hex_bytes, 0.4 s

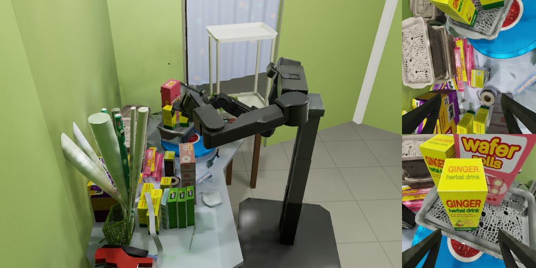R -32 1052 1760, -86 51 9, 10 -1 99, 72. L -103 957 1538, -35 88 33, 92 39 -5, 77. Camera 1295, 0 56 83, 100 0 0

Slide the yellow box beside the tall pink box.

7E68007F67EA7FB81046B8087FF7FC800800800368
